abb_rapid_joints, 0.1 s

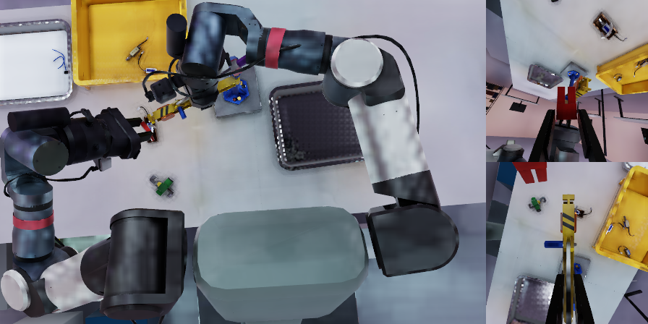R joints -113 -19 76 -67 -97 75 -126, 341 144 257, -7 20 -98, 93 36 1, 9. L joints 3 52 35 -130 97 87 -59, 255 266 282, 25 -61 -75, 81 56 -19, 30. Camera 64 52 1138, 11 -1 -99, -8 -100 0
T_ROB_R: MoveAbsJ [-113.1,-18.7,76.2,-67.2,-97.1,74.7,-125.7], vmax, fine, tool0;
T_ROB_R: g_MoveTo 9.4;
T_ROB_L: MoveAbsJ [2.6,52.5,35.4,-129.7,97.0,86.9,-59.4], vmax, fine, tool0;
T_ROB_L: g_MoveTo 30.2;

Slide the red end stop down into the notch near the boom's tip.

T_ROB_R: g_MoveTo 9.0;
T_ROB_L: MoveAbsJ [-2.8,49.6,32.9,-120.9,99.9,86.0,-39.8], vmax, fine, tool0;
T_ROB_L: g_MoveTo 0.0;
